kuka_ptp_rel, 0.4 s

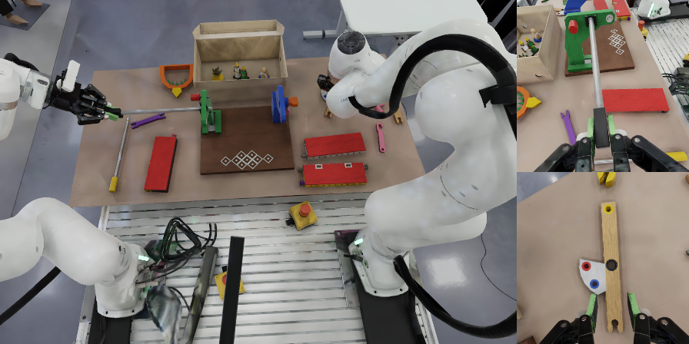R joints -8 -1 17 -145 -29 159 61, 518 -336 60, 30 -14 -94, -41 -91 0, 44. L joints -37 -27 57 -143 -28 111 122, 397 387 176, -2 -77 -64, -100 2 0, 17. Camera -193 -21 939, 43 -2 -90, -7 -100 -1

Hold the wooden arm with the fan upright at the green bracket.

R: PTP_REL {A1 -0.28, A2 -3.43, A3 1.36, A4 -4.21, A5 -13.10, A6 2.61, A7 14.02}
R: GRIP(43.5)
L: GRIP(0.2)
